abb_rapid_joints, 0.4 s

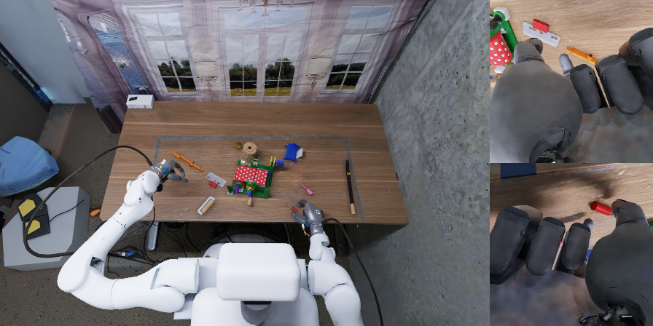R joints -103 -21 1 -130 -43 -16 4, 368 -219 18, 30 39 -87, -79 62 0, 31, tips -66 -140 233, -63 -179 233, -26 -135 139, -12 -144 129, 5 -151 122. L joints 87 75 -26 -132 -12 42 -28, 449 292 181, -17 -41 -90, 81 45 -36, 28, tips -69 149 218, -68 186 218, -32 147 125, -13 153 117, 9 153 118. Camera -107 31 1335, 48 0 -88, 1 -100 1
T_ROB_R: MoveAbsJ [-103.1,-20.7,1.1,-129.7,-43.1,-16.5,3.8], vmax, fine, tool0;
T_ROB_R: g_MoveTo 30.8;
T_ROB_R: Set_thumb [-66.1,-140.3,233.5];
T_ROB_R: Set_index [-62.6,-179.0,233.4];
T_ROB_R: Set_middle [-26.0,-134.9,138.8];
T_ROB_R: Set_ring [-11.7,-143.5,128.8];
T_ROB_R: Set_little [5.4,-150.9,122.4];
T_ROB_L: MoveAbsJ [86.8,75.0,-25.5,-131.9,-11.8,42.4,-27.8], vmax, fine, tool0;
T_ROB_L: g_MoveTo 28.0;
T_ROB_L: Set_thumb [-68.8,149.4,218.1];
T_ROB_L: Set_index [-67.9,185.6,218.0];
T_ROB_L: Set_middle [-31.6,146.8,124.9];
T_ROB_L: Set_ring [-13.0,153.3,116.9];
T_ROB_L: Set_little [8.7,152.7,118.4];

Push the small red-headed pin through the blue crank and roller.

T_ROB_R: MoveAbsJ [-101.4,-20.4,-0.5,-127.5,-43.7,-16.2,2.8], vmax, fine, tool0;
T_ROB_R: g_MoveTo 27.5;
T_ROB_R: Set_ring [-11.8,-143.6,128.7];
T_ROB_L: g_MoveTo 30.1;
T_ROB_L: Set_thumb [-68.5,150.0,218.0];
T_ROB_L: Set_index [-67.9,185.5,218.0];
T_ROB_L: Set_middle [-31.6,146.9,124.8];
